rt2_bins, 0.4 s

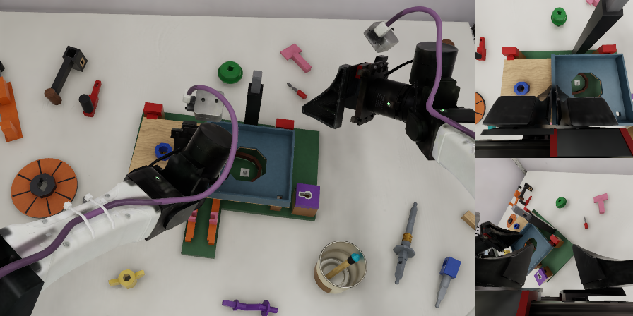R 452 -164 152, 56 73 -40, 54 -68 -49, 89. L 376 46 92, 80 -11 -58, -13 -99 1, 8. Camera -12 22 863, 44 -4 -90, -1 -100 4

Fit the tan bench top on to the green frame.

0 128 128 128 128 128 128 1 132 127 127 124 128 132 255
